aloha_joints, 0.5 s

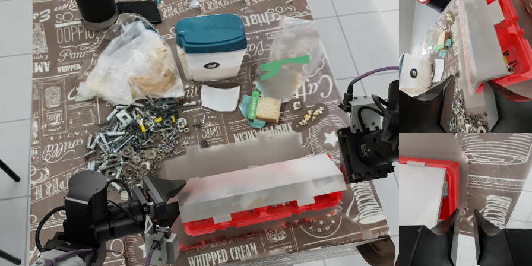R joints -13 100 67 -47 -18 -25, 314 -266 57, 23 26 -94, 24 -95 -20, 18. L joints -11 75 14 33 57 75, 262 54 92, 32 -91 -26, -66 -1 -75, 38. Camera -1 -1 868, 45 3 -89, 1 -100 -2
[-0.191, 1.309, 0.236, 0.582, 0.989, 1.317, 0.44, -0.231, 1.744, 1.163, -0.813, -0.310, -0.429, 0.21]

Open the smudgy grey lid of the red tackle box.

[-0.190, 1.308, 0.238, 0.569, 0.985, 1.315, 0.43, -0.231, 1.741, 1.160, -0.805, -0.301, -0.429, 0.23]
